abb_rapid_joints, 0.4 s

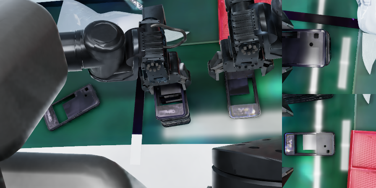R joints -25 -39 37 -88 -127 69 -82, 360 -226 104, 0 0 -100, 9 -100 0, 94. L joints -55 13 -94 -83 144 6 75, 340 -59 78, -1 -1 -100, 14 -99 1, 73. Camera 4 -192 879, 36 23 -91, 8 -97 -21
T_ROB_R: MoveAbsJ [-25.2,-39.0,36.7,-88.0,-127.1,69.5,-82.1], vmax, fine, tool0;
T_ROB_R: g_MoveTo 93.7;
T_ROB_L: MoveAbsJ [-54.9,13.0,-94.0,-83.3,144.2,5.7,74.8], vmax, fine, tool0;
T_ROB_L: g_MoveTo 72.8;

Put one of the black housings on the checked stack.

T_ROB_R: MoveAbsJ [-29.6,-40.4,45.1,-89.6,-128.5,63.9,-79.6], vmax, fine, tool0;
T_ROB_R: g_MoveTo 94.0;
T_ROB_L: MoveAbsJ [-59.4,22.8,-96.7,-89.5,142.6,21.2,70.8], vmax, fine, tool0;
T_ROB_L: g_MoveTo 60.0;
